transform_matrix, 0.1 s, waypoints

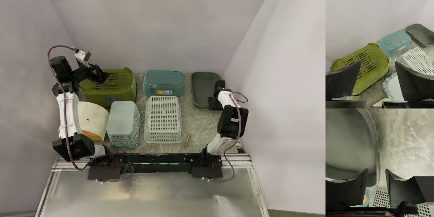R 361 -379 78, 24 -28 -93, -96 7 -26, 43. L 384 301 382, 82 -54 -18, -55 -84 0, 90. Camera -200 -4 949, 52 -3 -85, -1 -100 3
right matrix: -0.136 -0.962 0.236 0.361 -0.958 0.068 -0.278 -0.379 0.251 -0.263 -0.931 0.078; gripper: 0.043
left matrix: 0.151 -0.546 0.824 0.384 -0.094 -0.838 -0.537 0.301 0.984 0.004 -0.177 0.382; gripper: 0.090

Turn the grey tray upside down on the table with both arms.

right matrix: -0.138 -0.958 0.252 0.369 -0.959 0.065 -0.277 -0.381 0.249 -0.280 -0.927 0.045; gripper: 0.042
left matrix: 0.158 -0.550 0.820 0.384 -0.101 -0.835 -0.541 0.302 0.982 0.003 -0.187 0.382
